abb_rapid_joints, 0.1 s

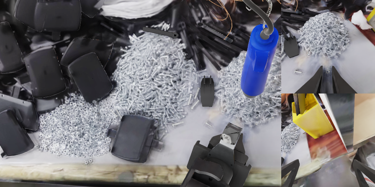R joints -8 -7 -10 -114 -8 -17 70, 441 -238 65, 77 -1 -63, -33 -86 -39, 99. L joints 23 4 -29 81 7 4 -47, 538 -36 15, 74 -36 -57, -43 -90 0, 16. Camera 306 11 1139, 27 11 -96, 3 -99 -10
T_ROB_R: MoveAbsJ [-7.6,-7.2,-9.6,-114.4,-7.6,-16.8,69.9], vmax, fine, tool0;
T_ROB_R: g_MoveTo 99.2;
T_ROB_L: MoveAbsJ [22.9,3.6,-28.6,81.1,7.2,4.3,-47.4], vmax, fine, tool0;
T_ROB_L: g_MoveTo 16.4;

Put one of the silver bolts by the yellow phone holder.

T_ROB_R: MoveAbsJ [-7.3,-7.2,-9.7,-114.3,-7.9,-16.7,69.6], vmax, fine, tool0;
T_ROB_L: MoveAbsJ [23.4,3.7,-28.5,81.3,7.4,4.3,-48.3], vmax, fine, tool0;
T_ROB_L: g_MoveTo 17.4;
